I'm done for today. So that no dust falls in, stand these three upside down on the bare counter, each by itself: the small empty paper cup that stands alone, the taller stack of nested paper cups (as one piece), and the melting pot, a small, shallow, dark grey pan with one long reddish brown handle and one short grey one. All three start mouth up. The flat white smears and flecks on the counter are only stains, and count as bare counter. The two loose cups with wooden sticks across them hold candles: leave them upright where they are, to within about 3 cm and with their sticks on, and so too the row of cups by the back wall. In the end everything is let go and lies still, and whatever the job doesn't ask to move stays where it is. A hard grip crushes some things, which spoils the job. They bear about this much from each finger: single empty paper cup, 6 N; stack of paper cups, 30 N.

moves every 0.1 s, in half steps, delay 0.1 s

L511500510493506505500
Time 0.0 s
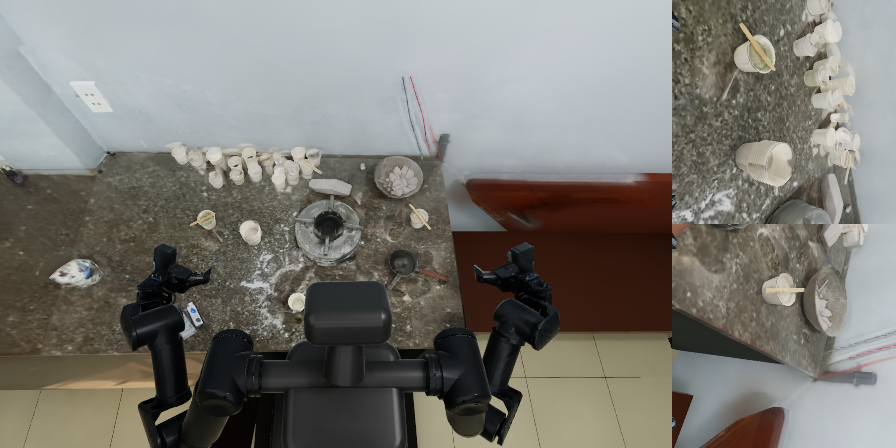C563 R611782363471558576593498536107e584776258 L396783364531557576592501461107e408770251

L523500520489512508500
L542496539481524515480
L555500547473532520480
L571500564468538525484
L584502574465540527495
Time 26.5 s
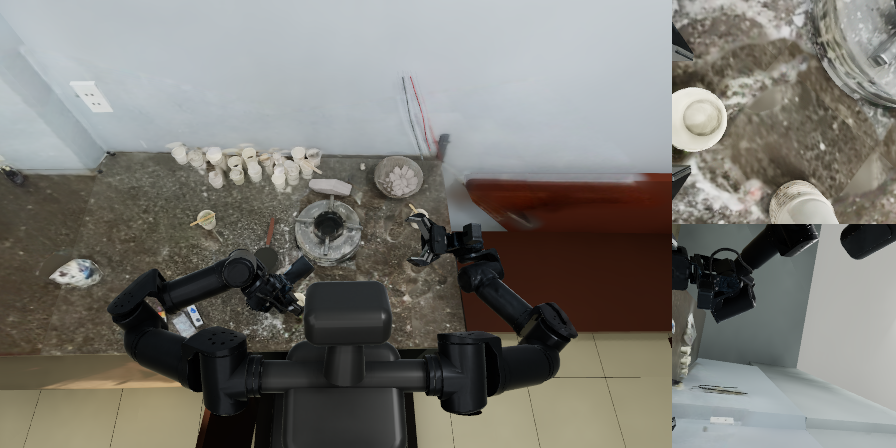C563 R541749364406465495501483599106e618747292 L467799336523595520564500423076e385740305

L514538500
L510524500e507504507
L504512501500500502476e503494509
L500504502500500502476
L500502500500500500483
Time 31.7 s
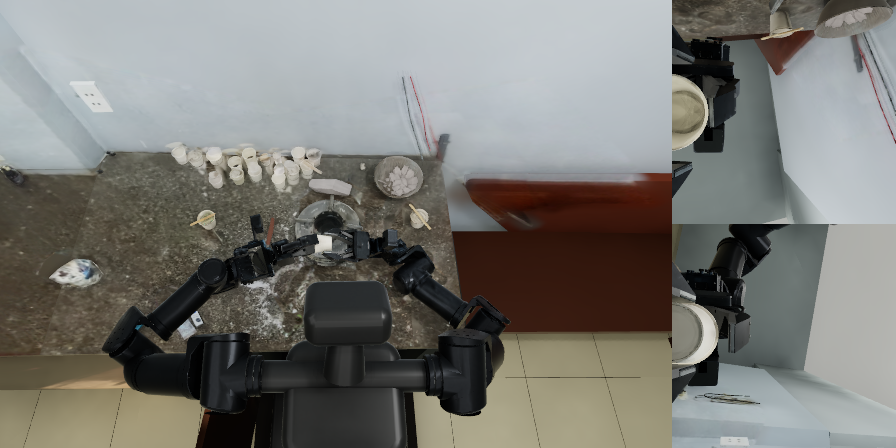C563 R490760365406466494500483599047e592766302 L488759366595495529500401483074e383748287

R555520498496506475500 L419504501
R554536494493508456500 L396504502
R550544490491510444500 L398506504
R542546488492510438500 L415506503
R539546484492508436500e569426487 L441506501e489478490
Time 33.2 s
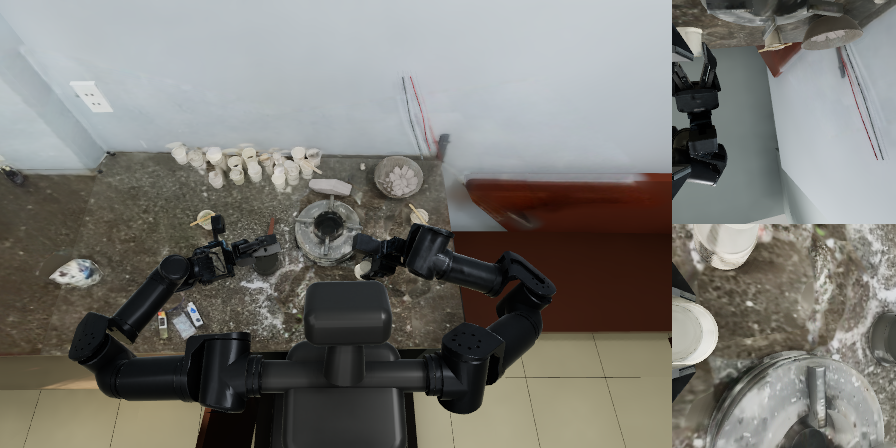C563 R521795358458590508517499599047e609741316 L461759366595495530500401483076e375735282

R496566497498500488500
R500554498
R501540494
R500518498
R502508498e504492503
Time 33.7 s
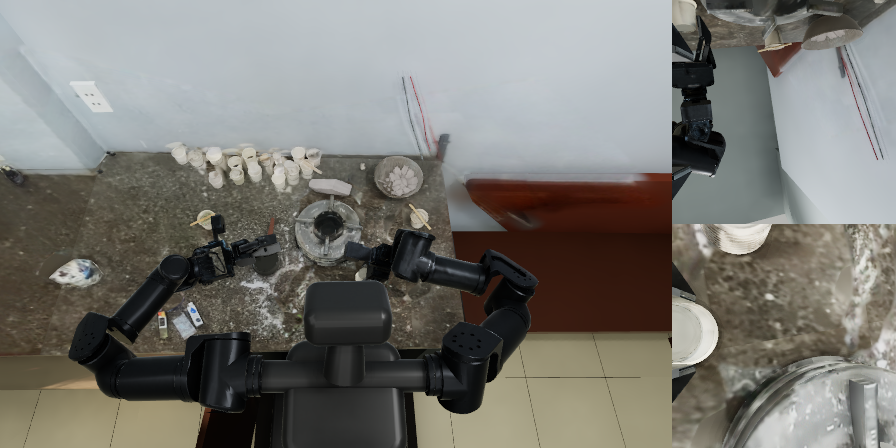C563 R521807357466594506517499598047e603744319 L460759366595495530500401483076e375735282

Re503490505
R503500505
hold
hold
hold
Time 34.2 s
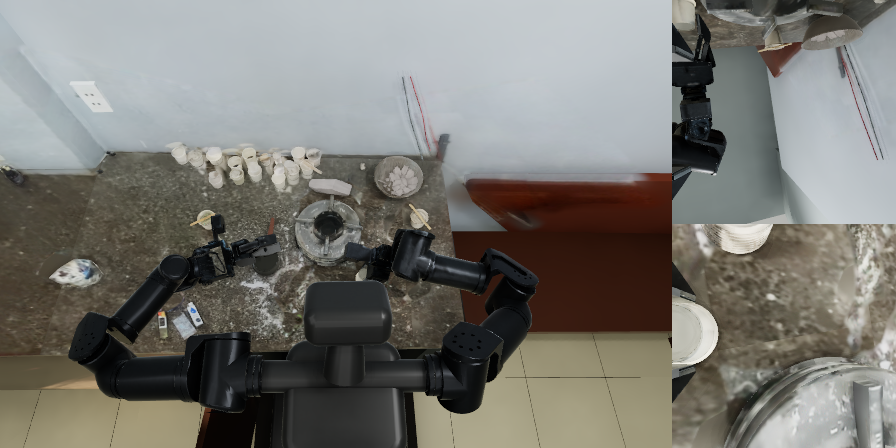C563 R521807357467594506517499598047e603743319 L460759366595495530500401483076e375735282

R500500500500500500517
R500500500500500500517
R500478500500500500513
R502456500
R505416505
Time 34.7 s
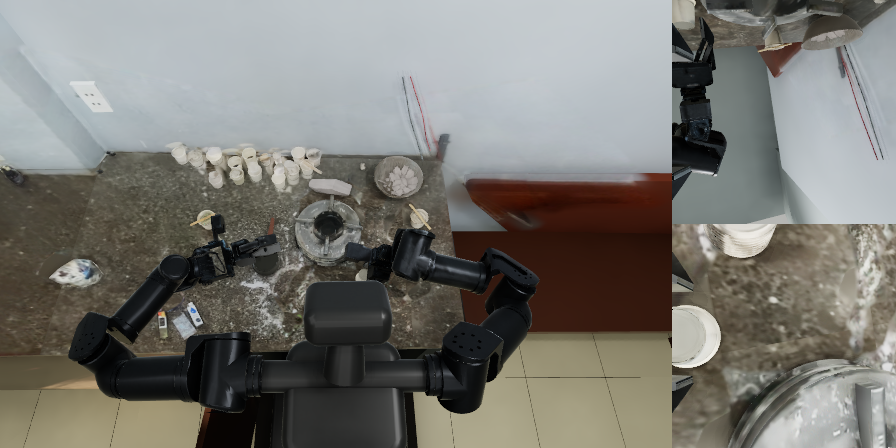C563 R522806356467594505518500598063e604742320 L460759366595495530500401483076e375735282

R510390504
R547388509e547426499
R586400509e582400468
R619430519506504499500
R620456509
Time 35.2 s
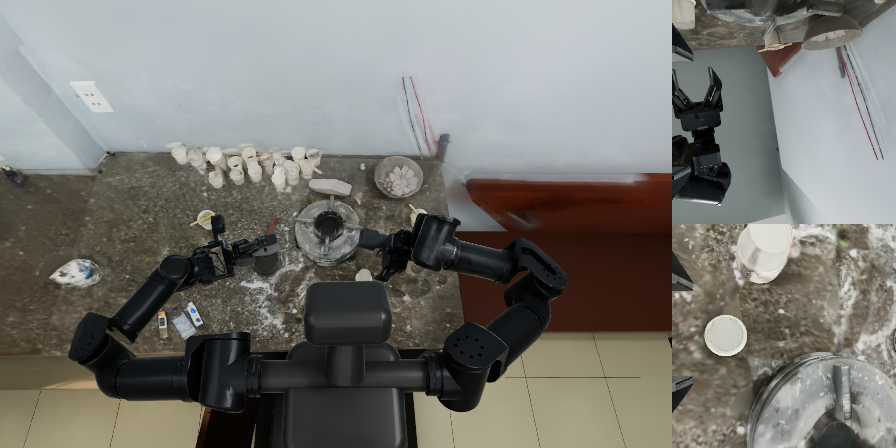C563 R533783356466594505517501599064e613729318 L460759366595495530500401483076e375735282

R607478503
R587482499
R557488497
R539492498
R518496499
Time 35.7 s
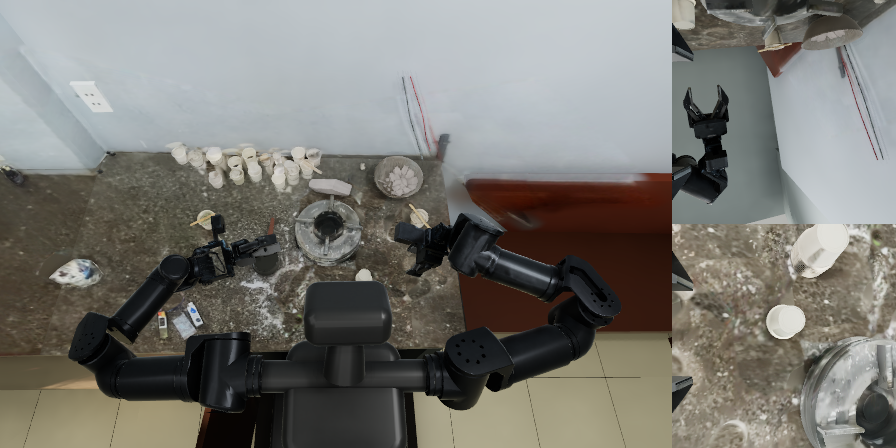C563 R553777357466594506518500598064e627716302 L460759366595495530500401483076e375735282

R506498499
hold
hold
hold
hold
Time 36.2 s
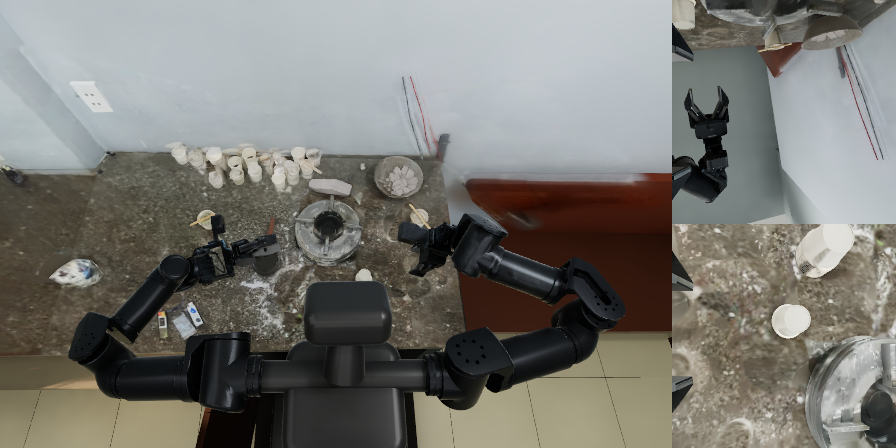C563 R555777357466594506518500598064e628715300 L460759366595495530500401483076e375735282

hold
hold
hold
hold
hold
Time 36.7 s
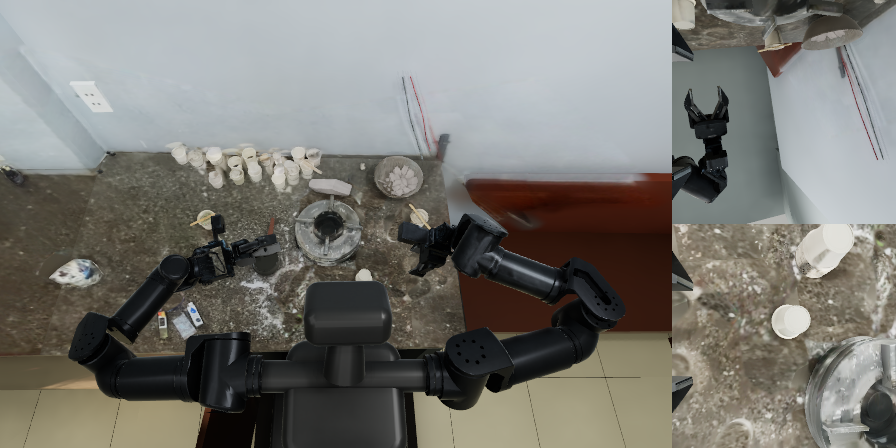C563 R555777357466594506518500598064e628715300 L460759366595495530500401483076e375735282

hold
hold
hold
hold
hold
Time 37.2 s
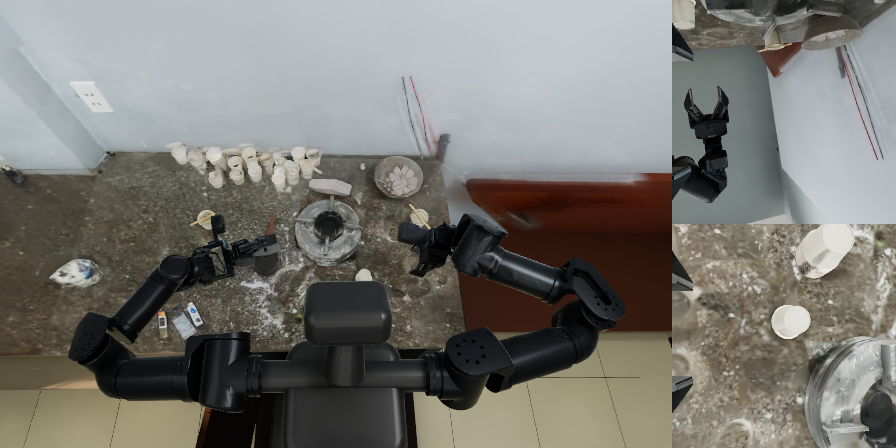C563 R555777357466594506518500598064e628715300 L460759366595495530500401483076e375735282

done
